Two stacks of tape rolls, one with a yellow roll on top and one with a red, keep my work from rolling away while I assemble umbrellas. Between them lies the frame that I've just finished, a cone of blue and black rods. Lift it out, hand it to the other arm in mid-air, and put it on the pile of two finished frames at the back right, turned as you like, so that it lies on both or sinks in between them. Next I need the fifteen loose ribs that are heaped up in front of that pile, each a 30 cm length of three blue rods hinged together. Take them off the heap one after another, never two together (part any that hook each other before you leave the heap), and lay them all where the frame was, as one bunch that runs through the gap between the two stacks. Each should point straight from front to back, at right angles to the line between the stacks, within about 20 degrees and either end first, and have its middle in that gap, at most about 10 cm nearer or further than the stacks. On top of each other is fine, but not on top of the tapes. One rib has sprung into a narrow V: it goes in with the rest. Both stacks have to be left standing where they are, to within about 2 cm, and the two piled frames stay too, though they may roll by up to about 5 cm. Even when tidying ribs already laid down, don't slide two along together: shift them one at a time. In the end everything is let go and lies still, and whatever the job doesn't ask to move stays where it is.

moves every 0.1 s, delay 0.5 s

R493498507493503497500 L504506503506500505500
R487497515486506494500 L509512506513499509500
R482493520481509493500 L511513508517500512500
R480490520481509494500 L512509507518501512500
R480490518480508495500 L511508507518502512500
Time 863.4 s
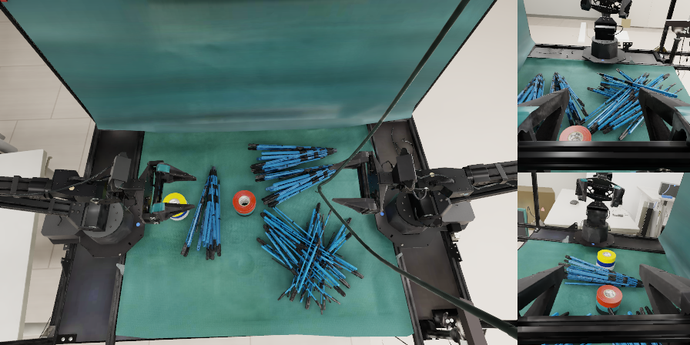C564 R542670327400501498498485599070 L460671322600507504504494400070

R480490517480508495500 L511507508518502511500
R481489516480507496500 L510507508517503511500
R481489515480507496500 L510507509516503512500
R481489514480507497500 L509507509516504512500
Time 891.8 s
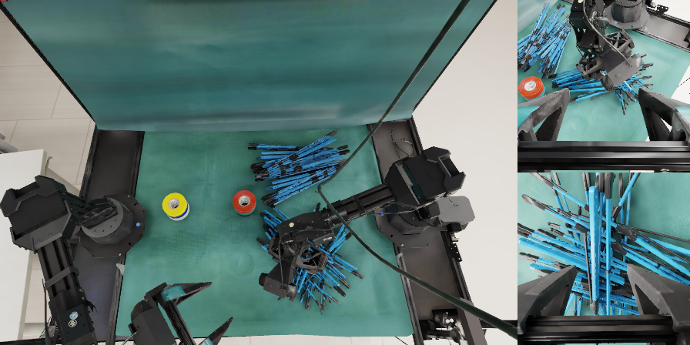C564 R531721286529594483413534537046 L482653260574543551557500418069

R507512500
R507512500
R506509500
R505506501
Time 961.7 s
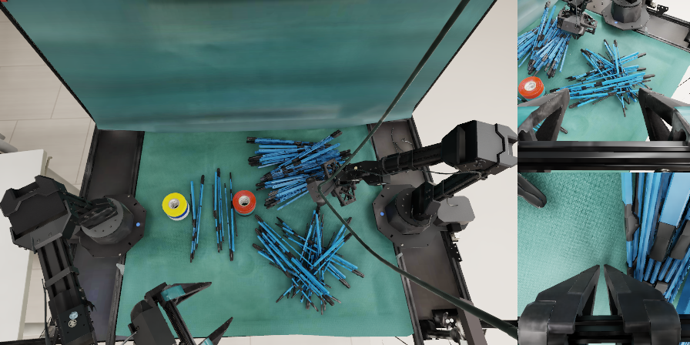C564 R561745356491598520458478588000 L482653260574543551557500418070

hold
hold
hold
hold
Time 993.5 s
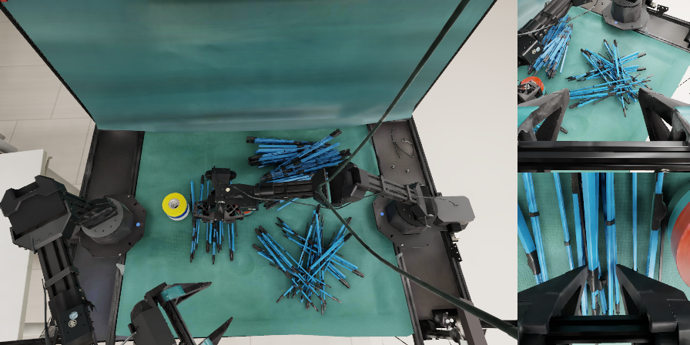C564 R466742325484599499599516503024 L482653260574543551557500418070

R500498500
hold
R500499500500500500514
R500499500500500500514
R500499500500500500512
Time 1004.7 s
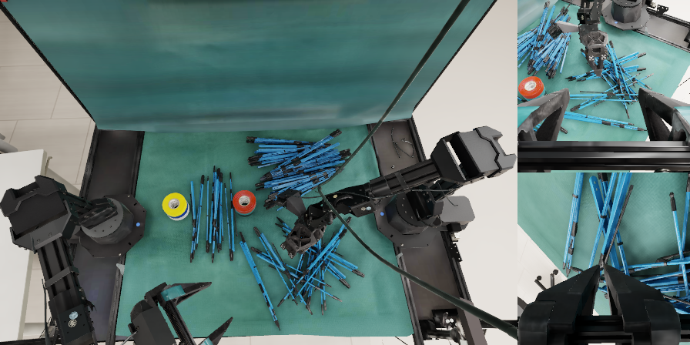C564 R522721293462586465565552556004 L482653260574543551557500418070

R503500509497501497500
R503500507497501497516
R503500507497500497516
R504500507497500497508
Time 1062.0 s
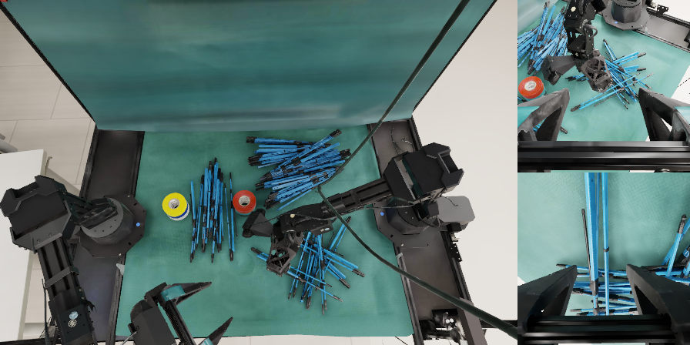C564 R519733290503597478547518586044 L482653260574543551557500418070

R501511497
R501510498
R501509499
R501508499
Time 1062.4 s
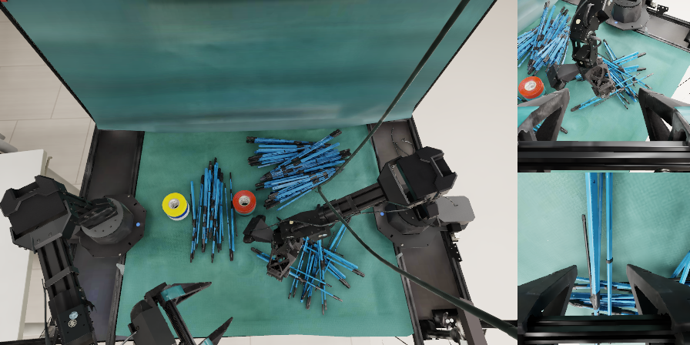C564 R519738288503597478547518586044 L482653260574543551557500418070

R501509499
R501506499
R501503499
hold
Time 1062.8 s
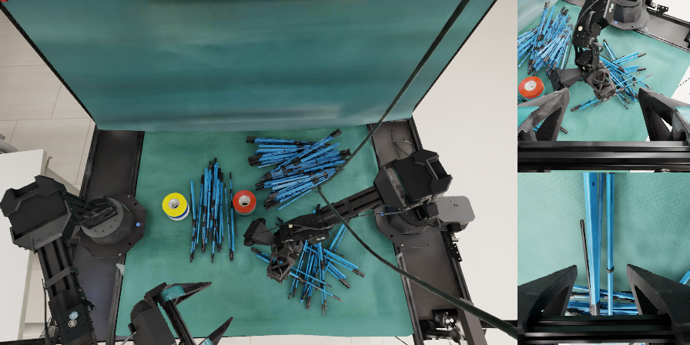C564 R520741287503597478547518586044 L482653260574543551557500418070

hold
hold
hold
hold
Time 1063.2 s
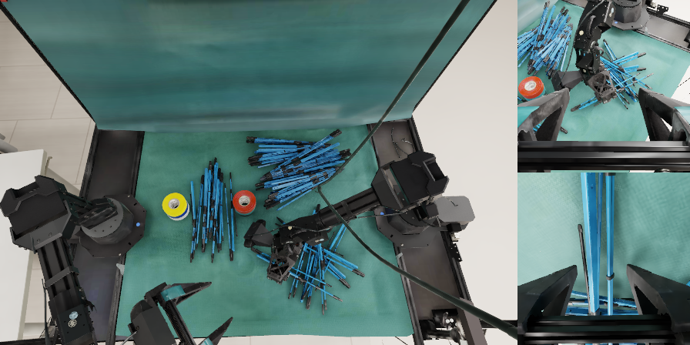C564 R520743287503597478547518586044 L482653260574543551557500418070

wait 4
R501500501500500500460
R500500501500500500460
R499499500500500500470
R499499500500500500481
R499499500500500500481
R499499500500500500481
R499487501
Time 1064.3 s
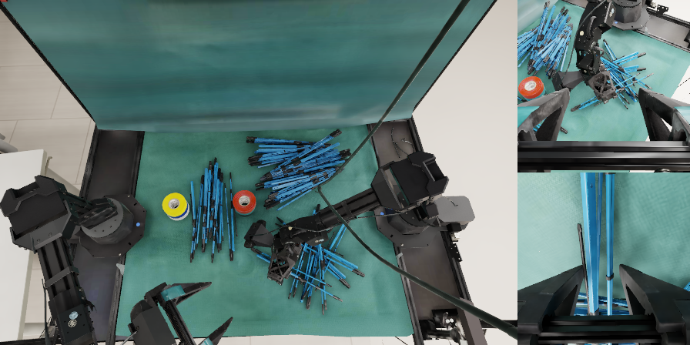C564 R520744287503597478547518586020 L482653260574543551557500418070

R499474501
R497459501503501508490
R494448501507501515490
R496462499506500513490
R500482497503499506490
R501495500
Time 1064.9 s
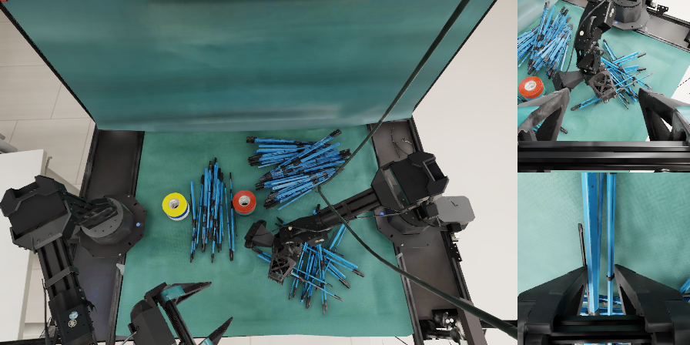C564 R522742287506597478547517587020 L482653260574543551557500418070

R500497501
R500497501
R500497501
R500498500
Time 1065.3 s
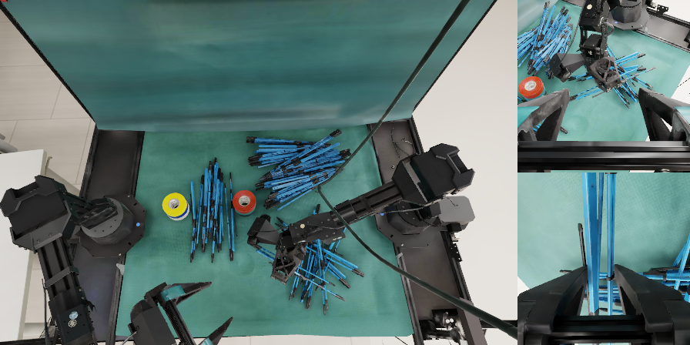C564 R519730287493598483545518588020 L482653260574543551557500418070

hold
hold
hold
hold
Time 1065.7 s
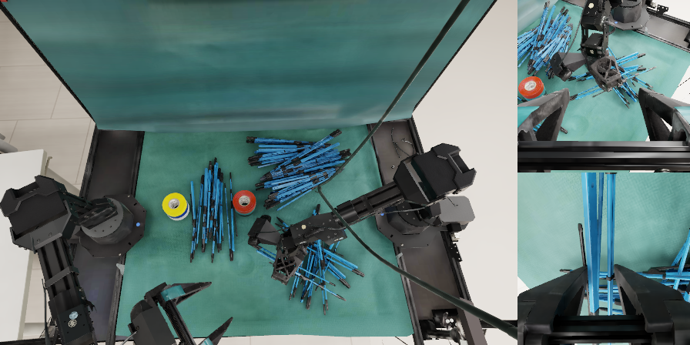C564 R520729287493598484545518588020 L482653260574543551557500418070

hold
R490498511499506501490
R479498522498511501490
R474497528498513501490
R469499532498515501490
R469500531498515501490
R470501528498514501490
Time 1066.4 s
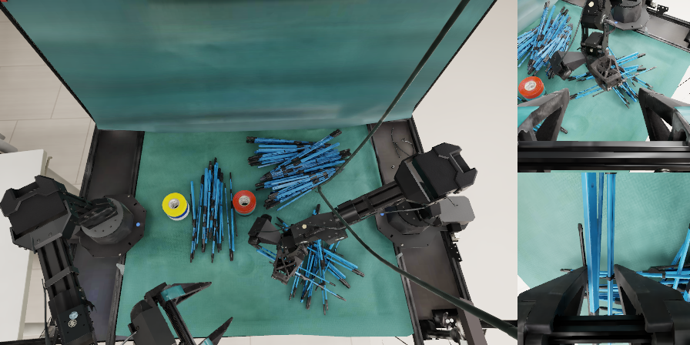C564 R519729287492598484546518587020 L482653260574543551557500418070

R470500529498514502490
R469500531498515501490
R470500529498514501490
R470500530498514502490
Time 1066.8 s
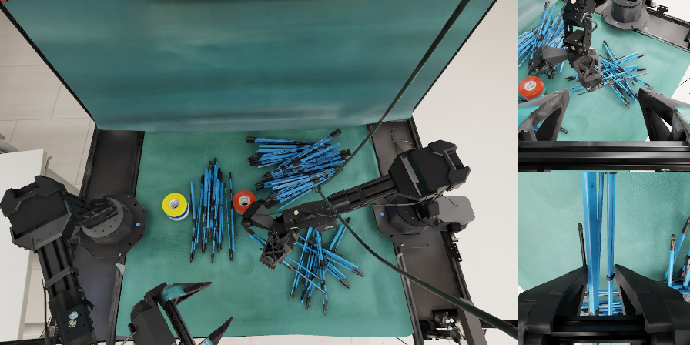C564 R510727297487598483560521577020 L482653260574543551557500418070

R469500531499515502490
R470499529499514502490
R470500531499514502490
R469499532499514502490
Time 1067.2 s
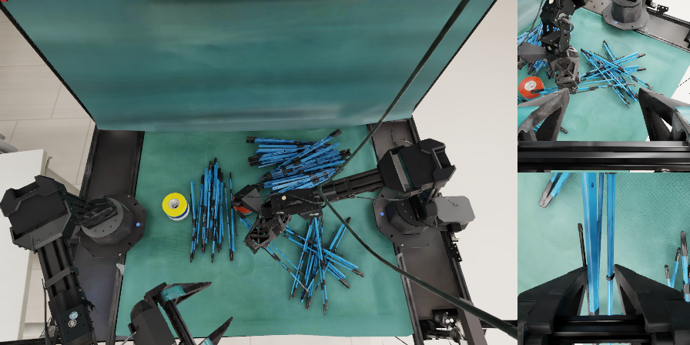C564 R500727306483597484572523565020 L482653260574543551557500418070

R471500531499514502490
R471500533499514502490
R469499533499514502490
R471499531499513502490
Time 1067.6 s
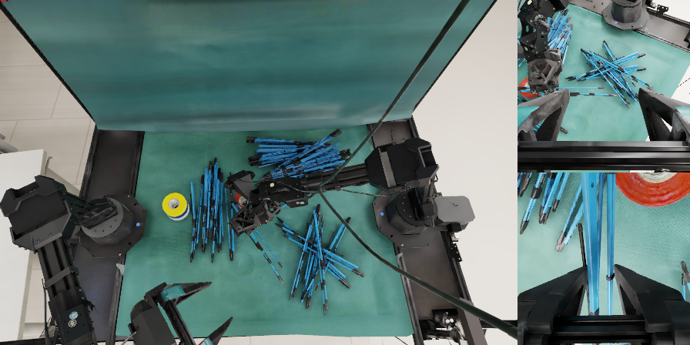C564 R491726315478597485582526552020 L482653260574543551557500418070

R471498533500514502490
R470497533500514503490
R471497531500513503490
R471500533500514503490
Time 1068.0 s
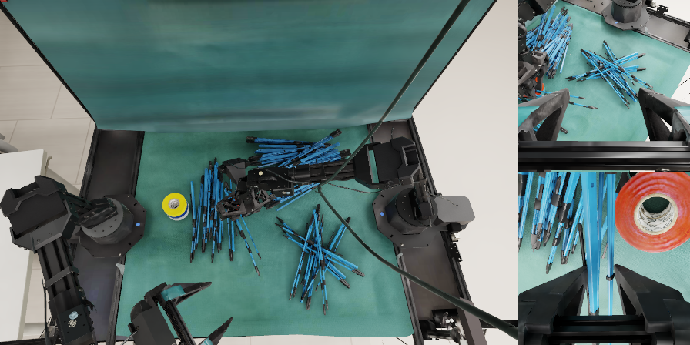C564 R481726325474596488589528536020 L482653260574543551557500418070

R471502534500514503490
R473503532500513503490
R483502522501508502490
R490508513501504501490
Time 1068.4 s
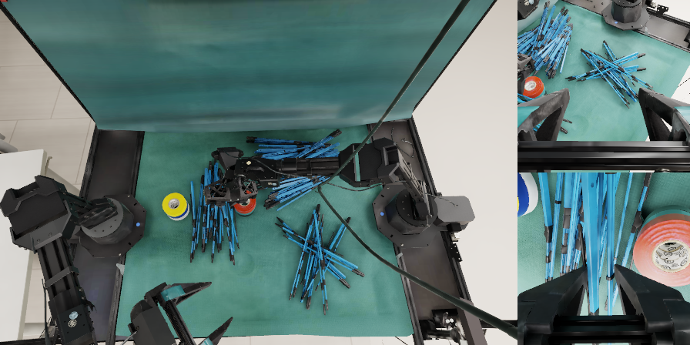C564 R471725334470595492593531520020 L482653260574543551557500418070

R494514507
R495516504
R496514505
R497514504
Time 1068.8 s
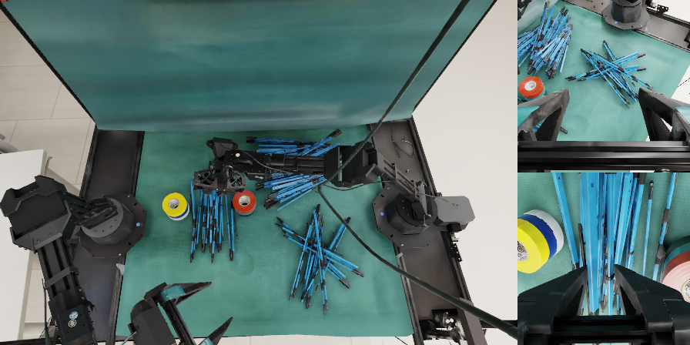C564 R462727343468595496594533505020 L482653260574543551557500418070

R499514504
R500513504500501500490
R500512504
R500512504
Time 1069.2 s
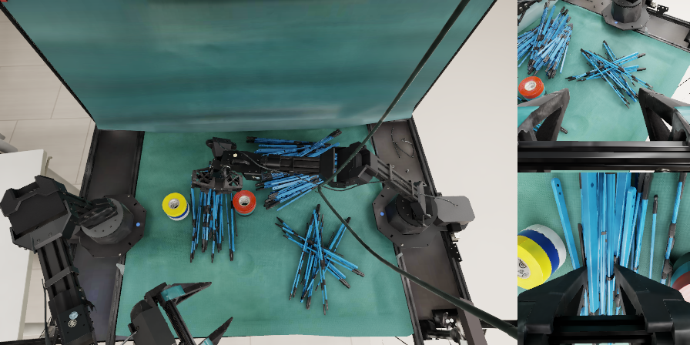C564 R460731344467594497594534504020 L482653260574543551557500418070

R500512504
R500508504
R501506504
R501504504
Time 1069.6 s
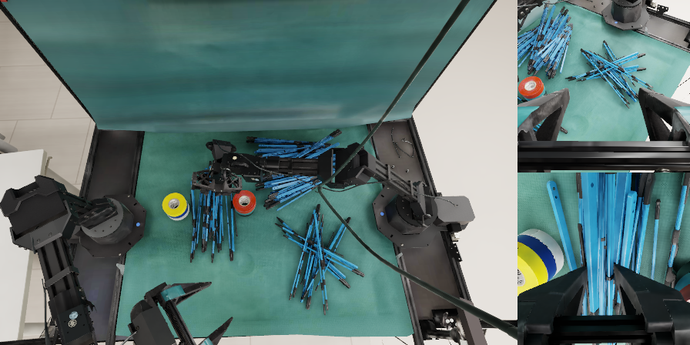C564 R460735344466594497594534504020 L482653260574543551557500418070

R501504503
R500503503
R500503503
R500502503
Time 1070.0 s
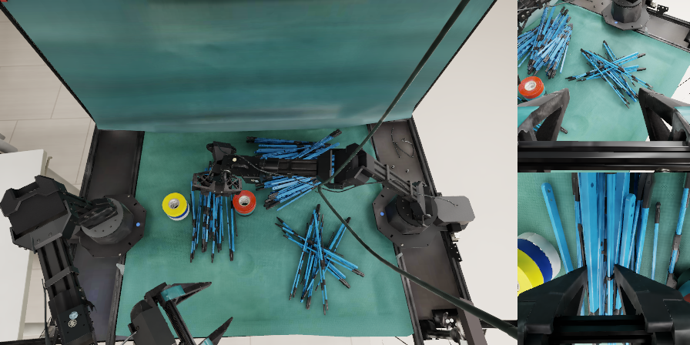C564 R460737344466594497594534504020 L482653260574543551557500418070

R500500503
R499499503
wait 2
R499498499
R499498499
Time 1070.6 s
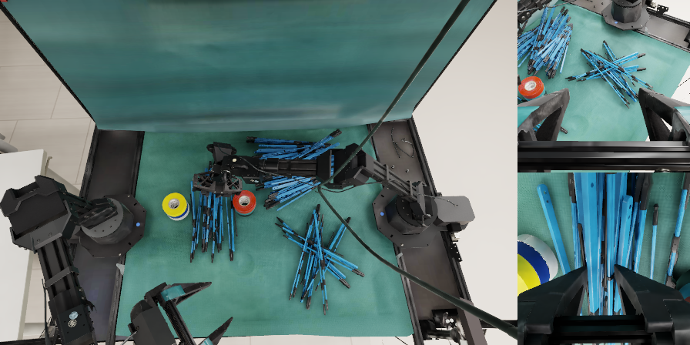C564 R460738345467594497594533504020 L482653260574543551557500418070

hold
hold
hold
hold
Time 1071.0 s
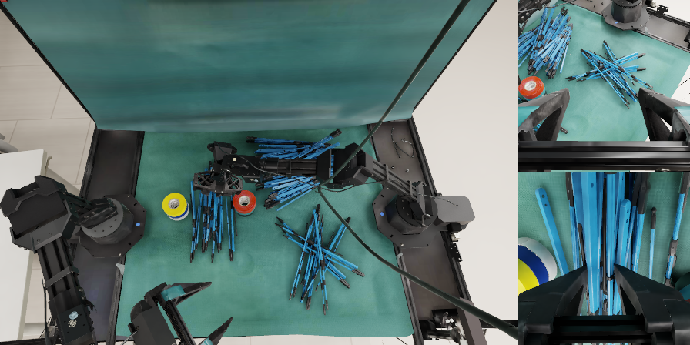C564 R460738345467594497594533503020 L482653260574543551557500418070

R500499500500500500514
R500499500500500500514
R500499500500500500512
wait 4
R509478498
R518456496
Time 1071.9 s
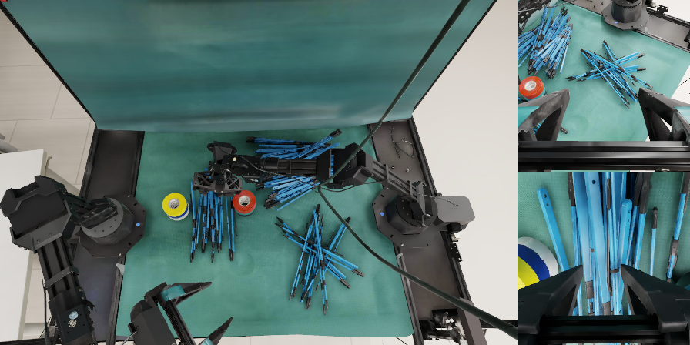C564 R460738345467594497594533503033 L482653260574543551557500418070

R533446489502500499500
R543448483
R545465478502500498494
R541478474502499497494
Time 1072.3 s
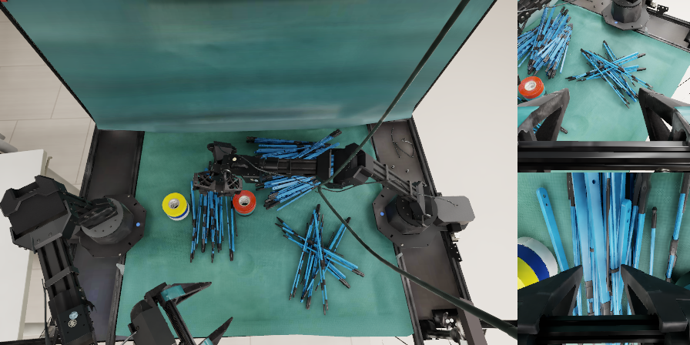C564 R461737345467595497594533503033 L482653260574543551557500418070

R539485476502499497500
R528491483
R529495483501500498500
R534499482501500497500
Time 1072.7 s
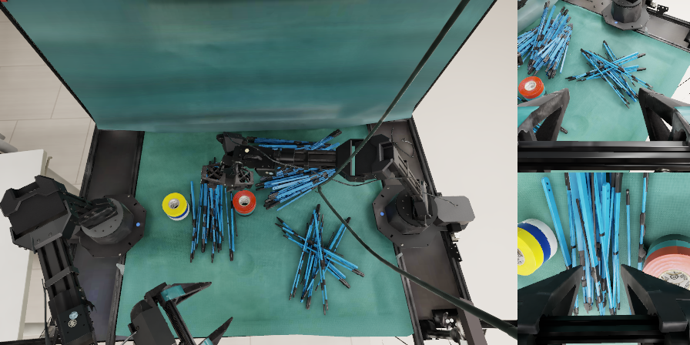C564 R473720343468595499595532504031 L482653260574543551557500418070

R539498479502500497500
R530500482501499497500
R530503482502499497500
R535508482502500496500
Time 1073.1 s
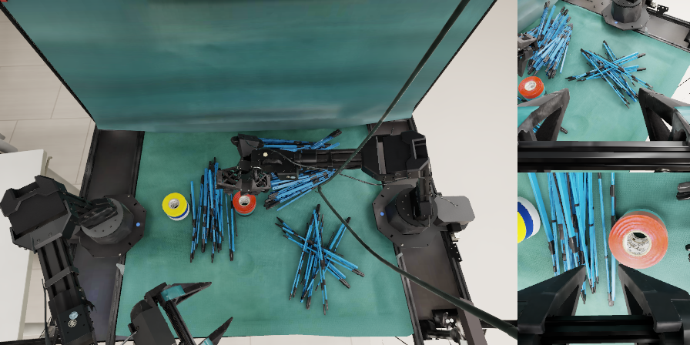C564 R484715337470595501595530505028 L482653260574543551557500418070

R540508479502500496500
R530507483501499497500
R531509483501499497500
R536510483502500496500
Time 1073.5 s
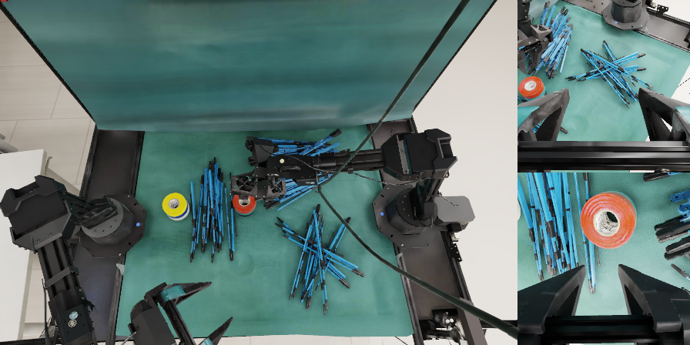C564 R495713332471596503596528506028 L482653260574543551557500418070

R541511479502500496500
R531510483502499496500
R531511484502499496500
R536513484502500496500
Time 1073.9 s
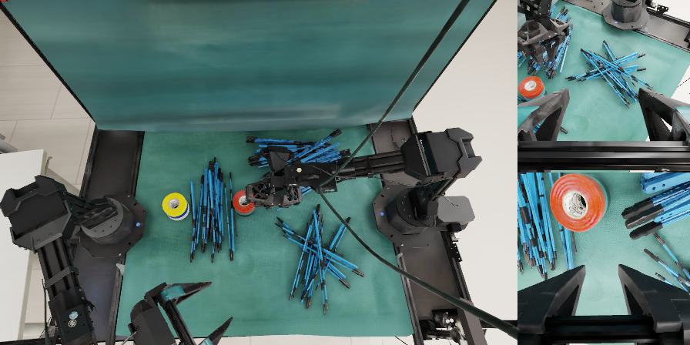C564 R505713327473596504596527506028 L482653260574543551557500418070

R541513481502499495500
R531512484502499496500
R533513485502499495500
R537514485502500495500
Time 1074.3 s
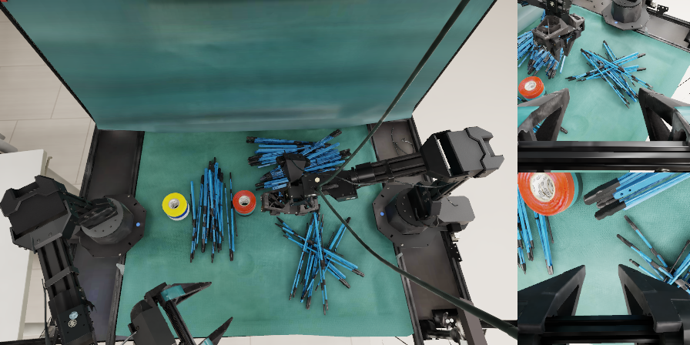C564 R516713322475597506597525507028 L482653260574543551557500418070

R541514483503499495500
R533514486502499495500
R528513488502499495500
R527514491503500494500
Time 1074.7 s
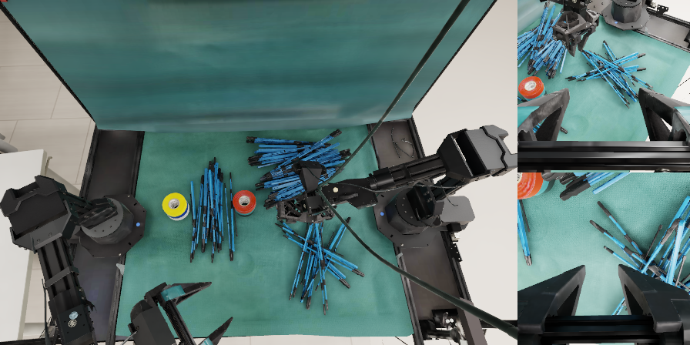C564 R527714317476597508597523507028 L482653260574543551557500418070

R526513491503500495500
R523513493503500495500
R519513495502499495500
R517513497502500495500
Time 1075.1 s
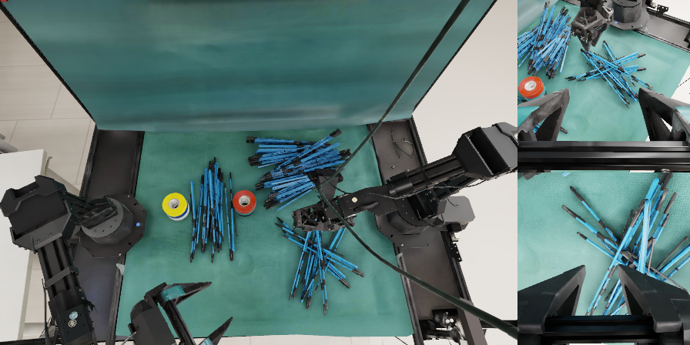C564 R537715312477597509597522508028 L482653260574543551557500418070

R516513497502500496500
R515513497502500496500
R514512497502500495500
R514512497503500495500
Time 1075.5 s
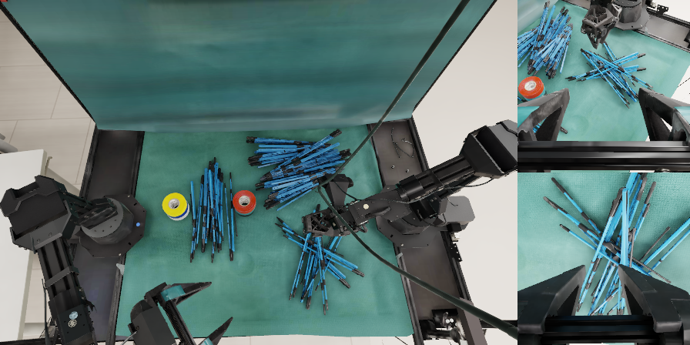C564 R543715309478597510597521508028 L482653260574543551557500418070

R513512499503500495500
R510511500502500496500
R508512501502500496500
R507512501502500496500
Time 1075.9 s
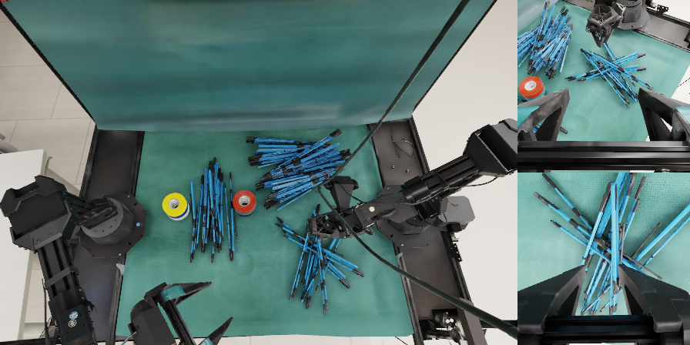C564 R546715307479597510598520508028 L482653260574543551557500418070

R507512501502500496500
R507512501502500496500
R506511501502500496500
R503506501
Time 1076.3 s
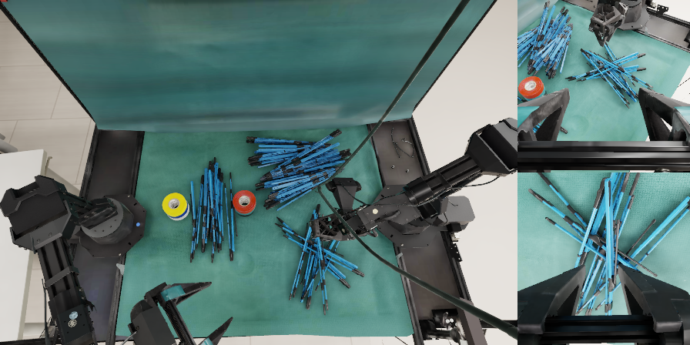C564 R547715307479597510598520508028 L482653260574543551557500418070

R502503501
R501502500
hold
hold
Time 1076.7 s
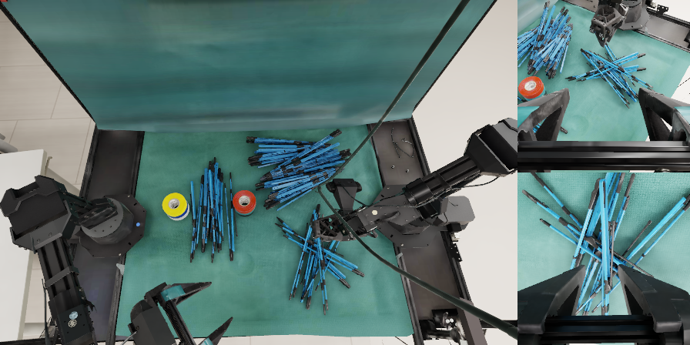C564 R549717307482598512598517508028 L482653260574543551557500418070

hold
hold
hold
hold
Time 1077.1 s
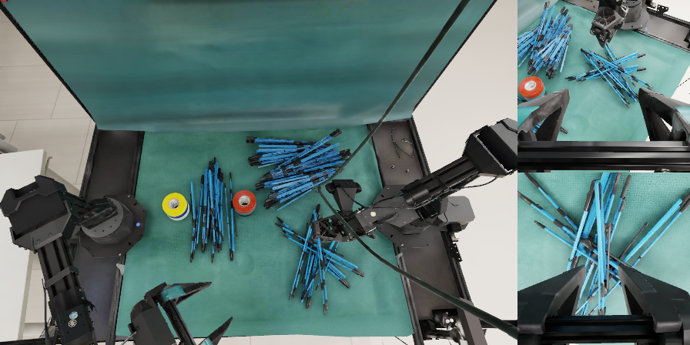C564 R549718307483598512598516509028 L482653260574543551557500418070

hold
R497514502499500501500
R495526503
R493530504498500501500
R495519504
R496516505
R497516504
R497516504
R497513504
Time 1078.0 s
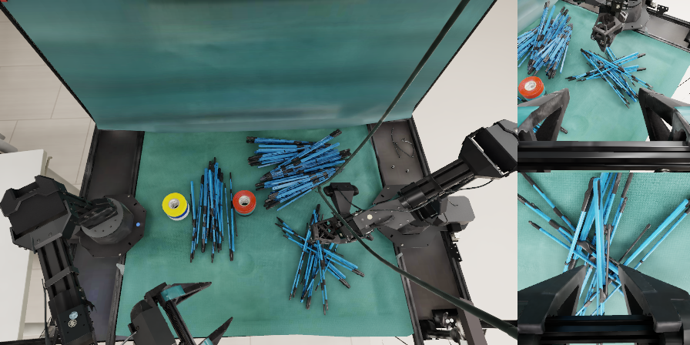C564 R548725307482598511598517509028 L482653260574543551557500418070

R497510504
R497509504
R498509503
R498509503
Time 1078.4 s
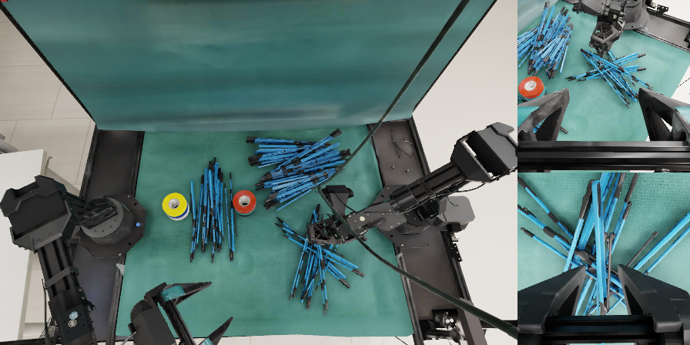C564 R547731308482598510598517509028 L482653260574543551557500418070

R498509504
R499505503
R499502503
R500501503
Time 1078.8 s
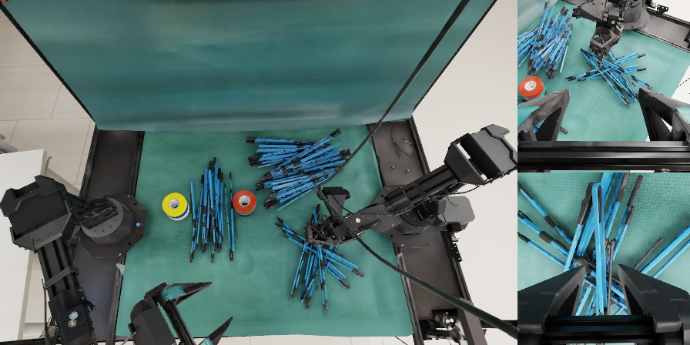C564 R546734308482598510598517510028 L482653260574543551557500418070

R500501503
R500500503
R500500503
R499500502
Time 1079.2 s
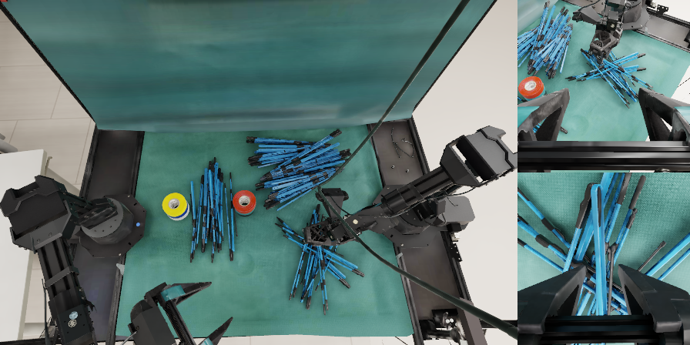C564 R546736308482598510598517510028 L482653260574543551557500418070

hold
hold
hold
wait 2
R500500500500500500472
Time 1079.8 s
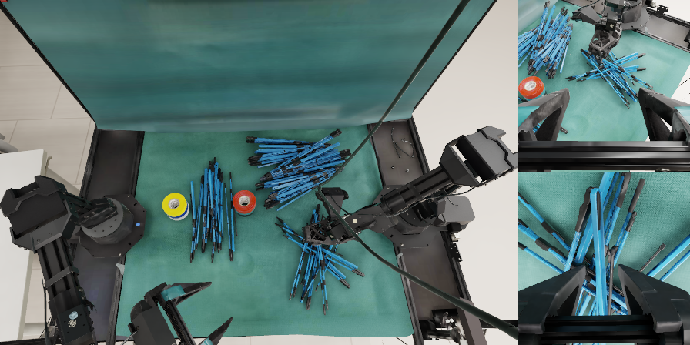C564 R546736309482598511598517509028 L482653260574543551557500418070

R500500500500500500472
R500500500500500500486
R500500500500500500492
R500500500500500500492
R500500500500500500492
R500491500
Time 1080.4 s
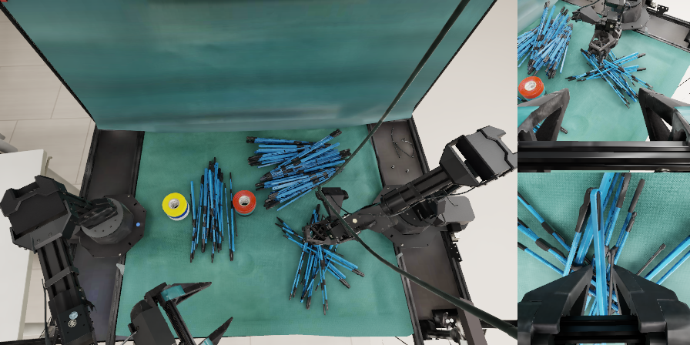C564 R546736309482598510598517509009 L482653260574543551557500418070

R501481500
R499472499496500501492
R496467497492500502492
R495466498488500502492
R495465498485500501492
R495475498489501502492
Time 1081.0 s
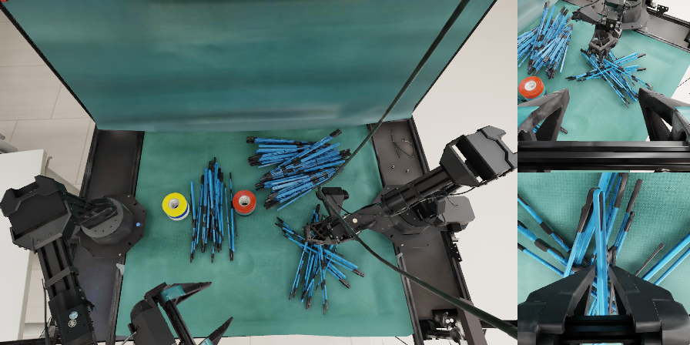C564 R547735309484598511598516508009 L482653260574543551557500418070

R495485497494501502492
R495492496498499502492
R495493497
R495494498
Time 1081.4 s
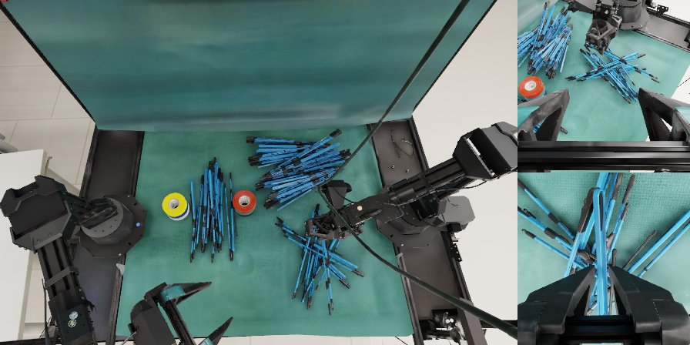C564 R547725309485599499599515507009 L482653260574543551557500418070

R495494498
R496495498
R497496499
R499498499
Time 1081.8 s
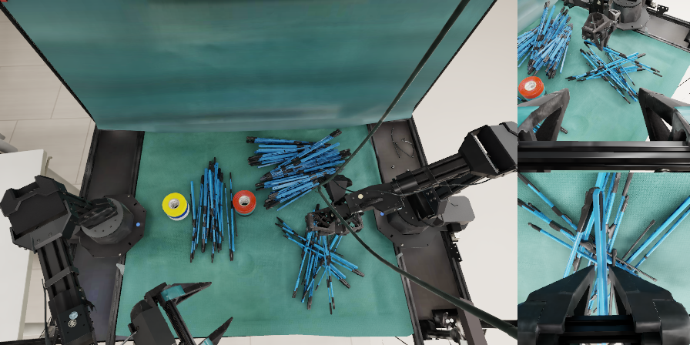C564 R547723309485599495599515504009 L482653260574543551557500418070

hold
hold
hold
hold
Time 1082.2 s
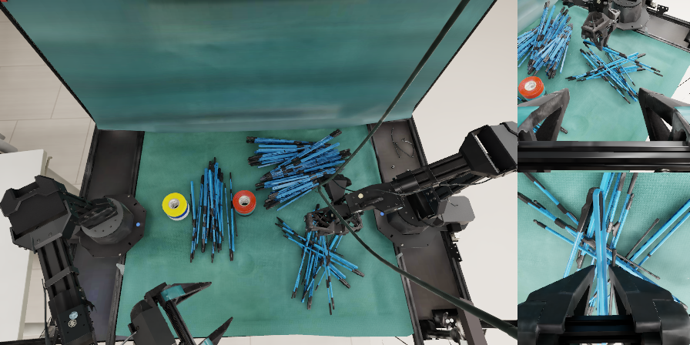C564 R546722308483598494598517505009 L482653260574543551557500418070

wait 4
R488497507500499501492
R475493514500498502492
R466491520501499503492
R473494518
R472494518500500502492
R469493519500499502492
R464492523501499502492
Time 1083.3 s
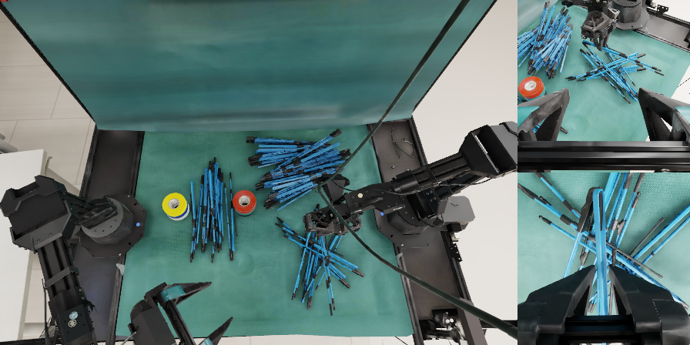C564 R542720309482598494598519509009 L482653260574543551557500418070

R473494519
R473496518500500502492
R468497519500499503492
R463496523500499504492
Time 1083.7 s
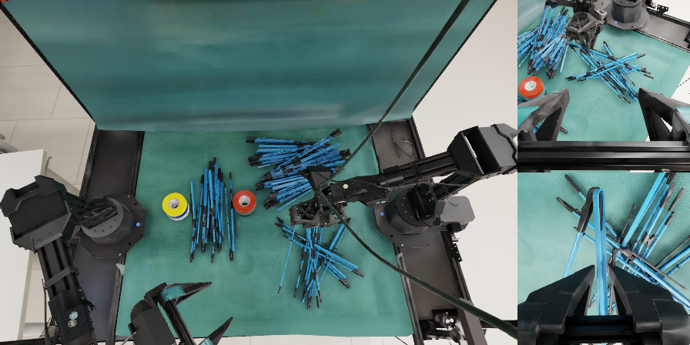C564 R531717314479598494597522511009 L482653260574543551557500418070

R472497519
R472497519500500502492
R468497521500499503492
R463497523501498503492
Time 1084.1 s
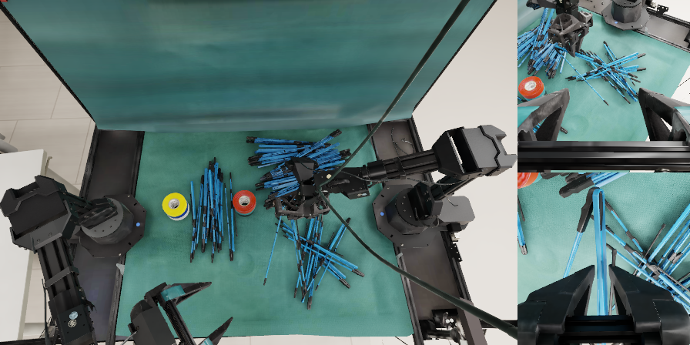C564 R519715320476597493596525514009 L482653260574543551557500418070

R472497520
R472497520500500503492
R468496521500499504492
R463495523500498504492
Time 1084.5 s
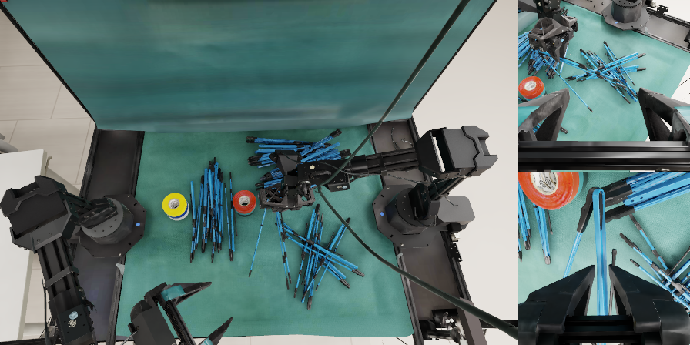C564 R509715324474596493595527516009 L482653260574543551557500418070

R472496520500500503492
R472498520500500504492
R468501521500499504492
R464503523500498504492
